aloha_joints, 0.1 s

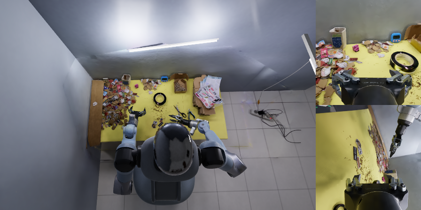R joints -74 51 7 91 -69 42 10, 332 -64 69, 39 87 -31, 32 19 93, 66. L joints 88 -80 -31 -116 -6 30 7, 429 205 111, 82 -14 -55, -17 -99 1, 103. Camera -22 53 1408, 33 -1 -94, -2 -100 0
[1.531, -1.403, -0.543, -2.030, -0.101, 0.520, 0.118, 1.00, -1.298, 0.894, 0.129, 1.584, -1.203, 0.732, 0.173, 0.64]

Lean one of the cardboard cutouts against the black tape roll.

[1.531, -1.403, -0.543, -2.030, -0.101, 0.520, 0.118, 1.00, -1.256, 0.842, 0.043, 1.617, -1.345, 0.658, 0.243, 0.63]
